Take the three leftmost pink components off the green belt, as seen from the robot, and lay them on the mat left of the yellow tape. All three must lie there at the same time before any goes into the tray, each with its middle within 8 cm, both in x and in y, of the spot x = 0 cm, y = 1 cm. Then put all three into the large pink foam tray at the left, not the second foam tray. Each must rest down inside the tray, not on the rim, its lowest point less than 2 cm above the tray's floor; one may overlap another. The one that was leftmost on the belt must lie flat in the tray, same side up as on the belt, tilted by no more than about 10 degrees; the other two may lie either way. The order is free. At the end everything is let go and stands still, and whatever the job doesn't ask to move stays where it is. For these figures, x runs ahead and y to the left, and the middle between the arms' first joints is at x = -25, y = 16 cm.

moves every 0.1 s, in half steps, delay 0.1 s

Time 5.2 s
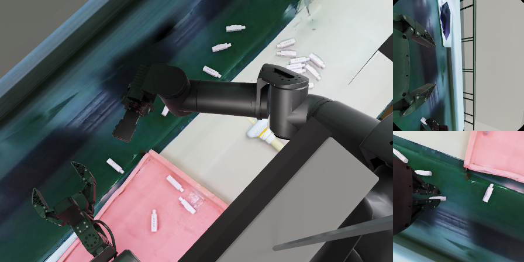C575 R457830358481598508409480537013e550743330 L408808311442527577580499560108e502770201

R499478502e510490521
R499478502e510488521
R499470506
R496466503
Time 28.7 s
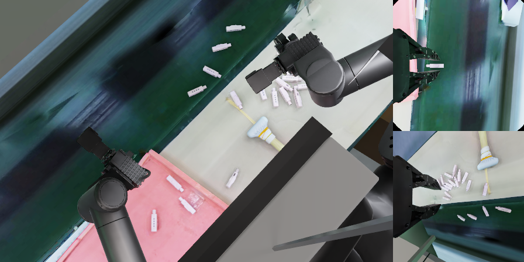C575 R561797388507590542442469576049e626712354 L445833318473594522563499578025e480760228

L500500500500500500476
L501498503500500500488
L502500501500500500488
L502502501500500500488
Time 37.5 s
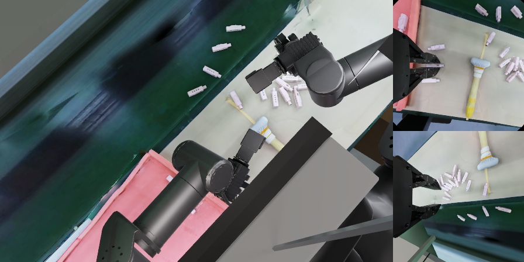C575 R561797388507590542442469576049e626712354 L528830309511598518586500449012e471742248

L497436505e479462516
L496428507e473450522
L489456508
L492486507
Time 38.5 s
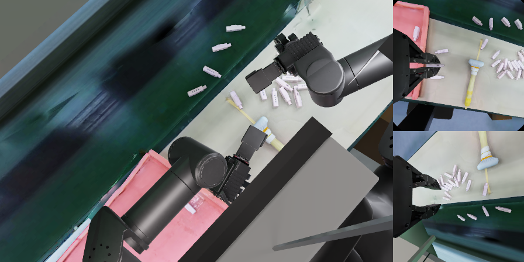C575 R561797388507590542442469576049e626712354 L525819305511598519586501449012e464736246

L473500437e460486455
L473500437e460482454
L468500438
L468500438497500501490
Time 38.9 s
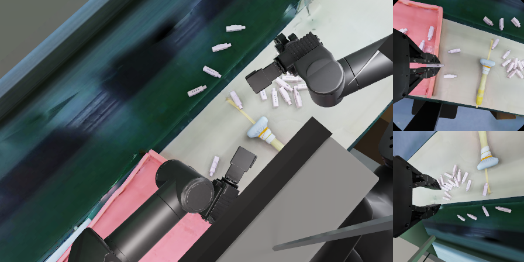C575 R561797388507590542442469576049e626712354 L519818293511598519586501449012e457734235

L471500437
L472504439
L473510437
L480528450
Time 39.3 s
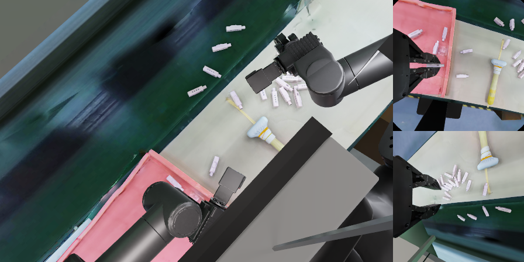C575 R561797388507590542442469576049e626712354 L512819281510598518586501450012e452733225

L487546462e495502466
L498540477e498502486
L500526487
L500514500
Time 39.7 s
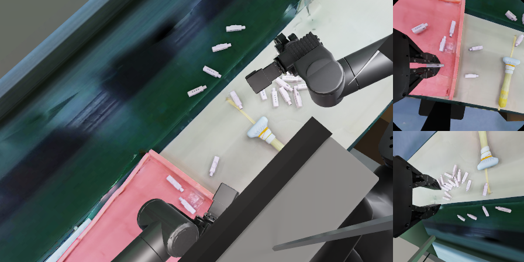C575 R561797388507590542442469576049e626712354 L510826276510598518586500449012e451734219

L501510498
L503504499500500500517
L503502499500500500517
L503502499500500500515
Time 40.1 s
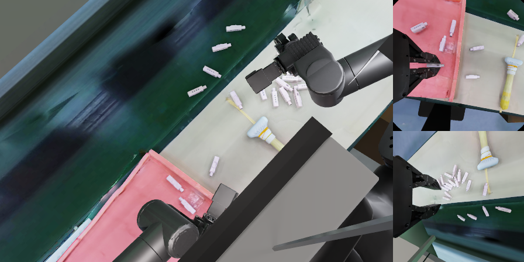C575 R561797388507590542442469576049e626712354 L510828276510598518586500450022e451734219

L504502500500502500506
L502500501
hold
hold
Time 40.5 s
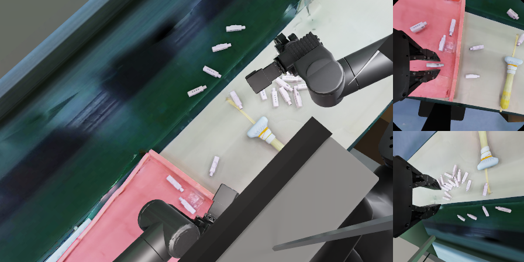C575 R561797388507590542442469576049e626712354 L510828276510598518586500449028e451733219

hold
L500472500
L500444500
L514416525502498501515
L529402541502498501515
L522438536504502500511
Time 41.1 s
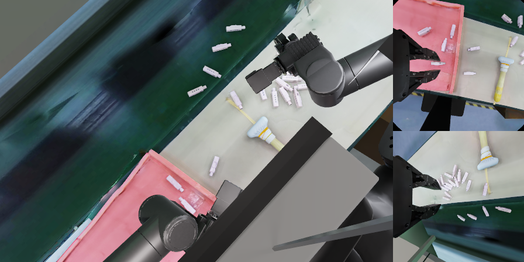C575 R561797388507590542442469576049e626712354 L515813277511598516586498450039e450731222

L502480519
hold
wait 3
L523520525504498497500e511508523
L580562578511498492500e539526571
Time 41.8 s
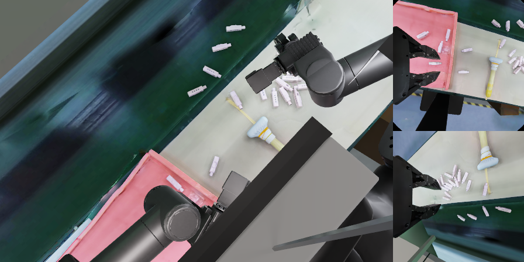C575 R561797388507590542442469576049e626712354 L516812282511598519587500450042e452730230

L630588611520502487500e567538604
L618572585517506488500e563532585
L556536528506506496500e532516538
L510512503
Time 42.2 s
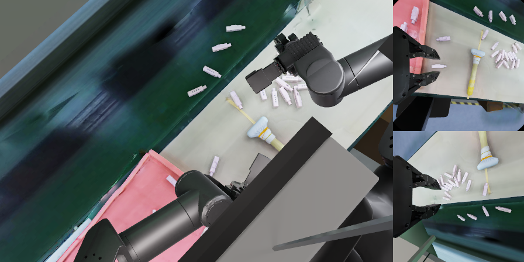C575 R561797388507590542442469576049e626712354 L536824299518594529585500448042e460734242

hold
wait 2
L501518503500498500492
L503534504500496500492
L505534498498498499493
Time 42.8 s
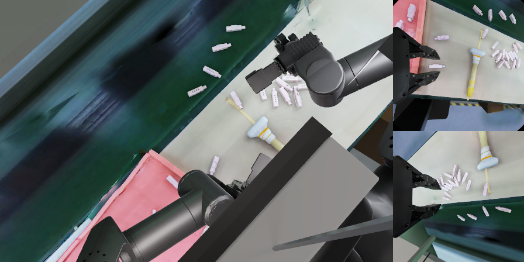C575 R561797388508590542442469576049e626712354 L536827300517594530586501449037e462736243

L506526496
L503516499
L503512499
L503506499498500499467e504514491
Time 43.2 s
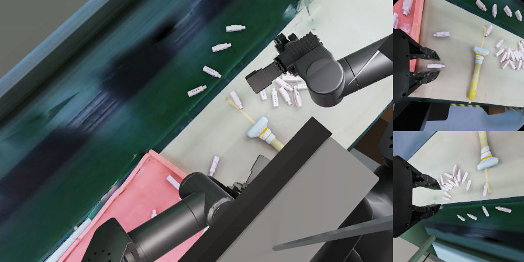C575 R561797388508590542442469576049e626712354 L536831300517594530586501449034e463738242

L503502499498500499467e504512491
L502498501501498498476
L500500500500498500489
L500500500500498500489
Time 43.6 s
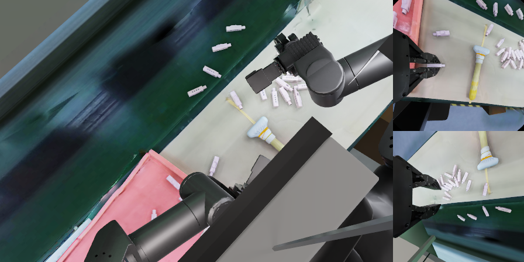C575 R561797388508590542442469576049e626712354 L537832299517594529586500449012e464739242

L500500500500500500489
L500478500
L500456500
L497436505
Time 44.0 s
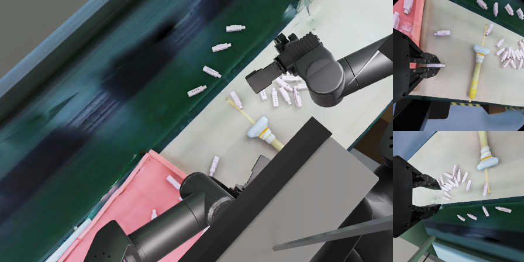C575 R561797388508590542442469576049e626712354 L537829299517594529586500449012e463738242

L496428507
L496454507
L495484506
L496498500
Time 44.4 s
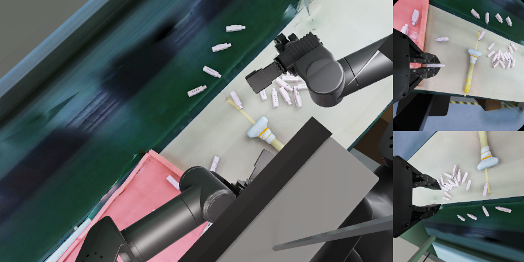C575 R561797388508590542442469576049e626712354 L537819300517594529586500449012e461735243

hold
hold
L476500486
L455500473
L443500467
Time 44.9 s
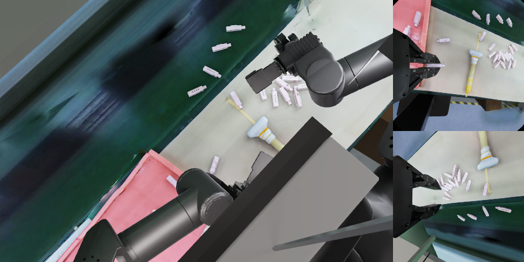C575 R561797388508590542442469576049e626712354 L532819297517594529586500449012e458733239

L444500464
L443500463
L441500462
L441500462
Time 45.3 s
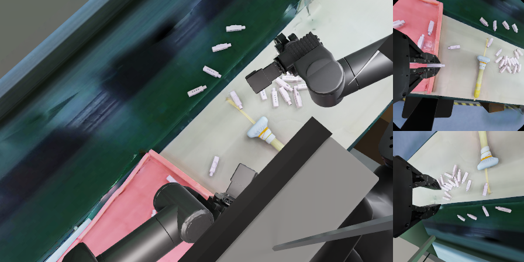C575 R561797388508590542442469576049e626712354 L521818290517594530586500449012e451729228

L441500462
L443500463
L443500463
L443500461
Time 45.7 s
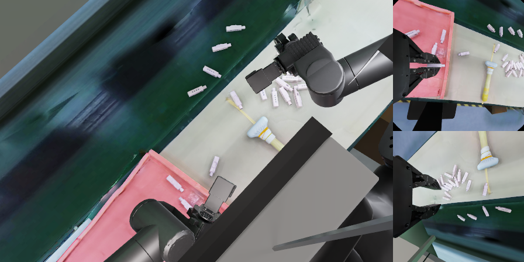C575 R561797388508590542442469576049e626712354 L509818283517594530586500449012e446724215

L443500463
L444504464
L444508464
L457528470
